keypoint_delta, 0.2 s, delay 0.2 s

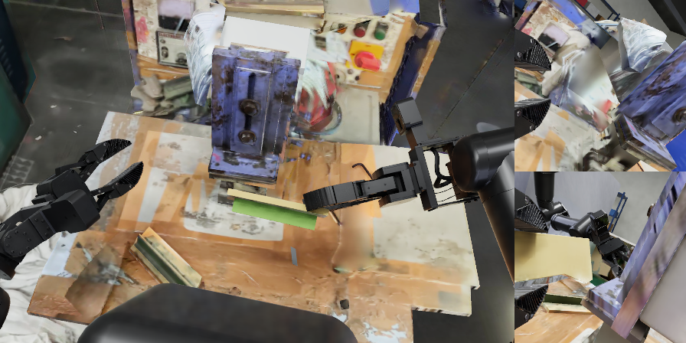R 126 645 431, -96 21 -16, 12 88 45, 61. L -169 688 540, 55 19 81, 49 71 -50, 33. Camera 841, 6 80 60, 100 -7 0

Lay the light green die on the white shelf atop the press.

R495497503502503507494479491 L532509479520466491548451464
